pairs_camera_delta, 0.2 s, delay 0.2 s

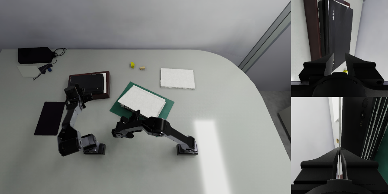R -44 95 1004, 34 -63 69, -13 70 70, 3. L -413 -38 1010, -13 -41 90, -9 -90 -42, 27. Camera 1028, 1 -50 -86

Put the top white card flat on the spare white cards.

R: position x=-1 y=-8 z=-12 rotation rx=+0.5 ry=-0.3 rz=-0.1 grip=-3 | L: position x=+0 y=+2 z=+1 rotation rx=-0.5 ry=+0.2 rz=+0.0 grip=+1
